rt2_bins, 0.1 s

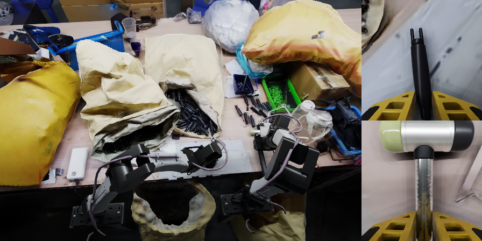R 253 -431 20, 31 -1 -95, -7 -100 -1, 14. L 223 -198 15, 44 -51 -74, -77 -64 -1, 14. Camera -130 -25 922, 52 -4 -85, -8 -100 0

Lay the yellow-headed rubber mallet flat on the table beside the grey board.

0 129 127 128 128 128 128 186 128 128 128 128 128 128 176
